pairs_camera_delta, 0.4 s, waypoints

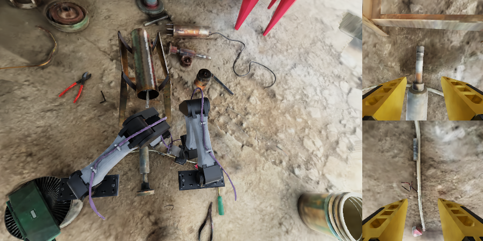R -18 217 957, -38 27 89, 27 -88 38, 52. L -211 109 938, -38 -3 92, 92 -5 38, 60. Camera 1025, 18 -35 -92

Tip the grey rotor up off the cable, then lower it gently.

R: position x=+1 y=+2 z=+0 rotation rx=-0.5 ry=+0.2 rz=-0.5 grip=-1 | L: position x=-3 y=+2 z=-1 rotation rx=-0.3 ry=-0.4 rz=+0.2 grip=-2
